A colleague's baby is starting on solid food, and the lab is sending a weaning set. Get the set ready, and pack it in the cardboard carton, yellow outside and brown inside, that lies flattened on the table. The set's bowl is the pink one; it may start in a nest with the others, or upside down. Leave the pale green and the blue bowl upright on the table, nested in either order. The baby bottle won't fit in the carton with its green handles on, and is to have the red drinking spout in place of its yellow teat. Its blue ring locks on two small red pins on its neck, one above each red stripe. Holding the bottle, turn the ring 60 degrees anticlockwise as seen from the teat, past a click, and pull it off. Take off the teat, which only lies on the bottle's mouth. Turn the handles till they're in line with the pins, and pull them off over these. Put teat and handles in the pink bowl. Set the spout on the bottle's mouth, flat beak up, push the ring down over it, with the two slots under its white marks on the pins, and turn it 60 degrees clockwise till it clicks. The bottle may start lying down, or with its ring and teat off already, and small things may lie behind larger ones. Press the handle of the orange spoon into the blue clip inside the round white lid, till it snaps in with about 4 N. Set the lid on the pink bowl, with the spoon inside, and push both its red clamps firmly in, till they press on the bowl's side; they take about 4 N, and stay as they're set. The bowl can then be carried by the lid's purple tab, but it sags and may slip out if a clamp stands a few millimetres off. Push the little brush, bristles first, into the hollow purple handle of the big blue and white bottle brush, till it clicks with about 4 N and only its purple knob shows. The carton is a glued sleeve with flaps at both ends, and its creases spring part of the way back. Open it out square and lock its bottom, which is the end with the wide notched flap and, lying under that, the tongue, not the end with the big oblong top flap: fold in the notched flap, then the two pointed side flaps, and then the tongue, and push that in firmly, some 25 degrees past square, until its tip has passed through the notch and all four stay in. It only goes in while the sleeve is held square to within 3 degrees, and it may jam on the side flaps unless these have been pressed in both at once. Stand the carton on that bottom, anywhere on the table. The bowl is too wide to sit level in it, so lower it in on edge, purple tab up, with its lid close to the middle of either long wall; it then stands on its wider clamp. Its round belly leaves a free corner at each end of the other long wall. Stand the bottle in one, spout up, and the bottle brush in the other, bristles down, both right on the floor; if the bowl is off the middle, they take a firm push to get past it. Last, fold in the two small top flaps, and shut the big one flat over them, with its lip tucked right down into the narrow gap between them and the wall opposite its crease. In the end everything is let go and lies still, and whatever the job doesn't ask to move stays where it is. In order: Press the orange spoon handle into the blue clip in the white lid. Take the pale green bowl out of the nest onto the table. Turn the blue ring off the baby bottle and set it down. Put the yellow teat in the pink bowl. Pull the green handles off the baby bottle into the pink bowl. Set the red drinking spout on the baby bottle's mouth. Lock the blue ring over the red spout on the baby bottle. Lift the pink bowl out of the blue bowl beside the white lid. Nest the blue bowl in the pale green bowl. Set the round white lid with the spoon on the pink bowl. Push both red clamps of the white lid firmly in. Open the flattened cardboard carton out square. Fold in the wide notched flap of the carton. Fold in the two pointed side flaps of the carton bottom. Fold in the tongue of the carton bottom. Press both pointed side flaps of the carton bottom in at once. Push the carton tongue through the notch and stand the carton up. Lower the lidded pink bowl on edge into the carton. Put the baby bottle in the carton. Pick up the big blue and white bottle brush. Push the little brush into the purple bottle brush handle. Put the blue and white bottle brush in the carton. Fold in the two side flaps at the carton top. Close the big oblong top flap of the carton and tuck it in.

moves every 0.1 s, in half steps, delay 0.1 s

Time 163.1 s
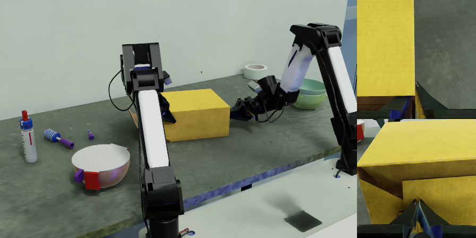C523 R535637583405521479480505598000 L496632559563576515527497404003

R479496486501494504500 L525494501503506495498
R487494488501494504500 L525494501503506493498
R487496488503494503500 L525496501503506493498
R489496488502494502500 L525496501503506495498
